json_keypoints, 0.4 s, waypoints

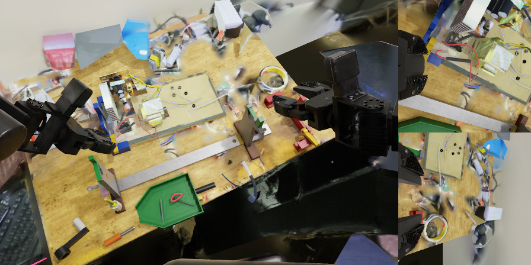R 480 -268 214, 74 19 -64, 25 -97 0, 46. L 491 202 101, 12 -43 -89, -82 -55 15, 0. Camera 157 24 823, 40 -9 -91, -21 -98 0
{"right": {"points": [390.8, -290.0, 290.7, 472.0, -235.6, 213.6, 488.3, -299.4, 213.9]}, "left": {"points": [476.7, 254.2, 208.8, 482.9, 197.0, 103.0, 499.4, 208.0, 99.9]}}

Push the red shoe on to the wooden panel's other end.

{"right": {"points": [362.2, -389.3, 228.1, 443.4, -334.5, 151.6, 460.1, -397.5, 152.0]}, "left": {"points": [476.7, 254.1, 208.8, 482.9, 196.9, 103.0, 499.4, 207.9, 100.0]}}
